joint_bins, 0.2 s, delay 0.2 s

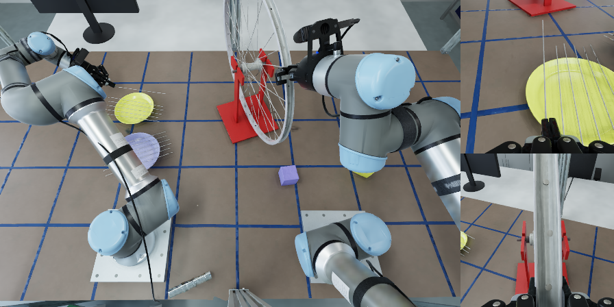R joints 106 -126 118 -135 -87 -3, 358 -116 491, 72 26 -64, 35 -94 0, 24. L joints -51 -150 -41 -124 58 152, 685 579 89, -16 -79 -59, -98 19 2, 4. Camera -114 24 942, 46 0 -89, 0 -100 0

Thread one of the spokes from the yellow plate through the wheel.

128 128 128 128 128 128 1 128 152 106 133 122 117 0
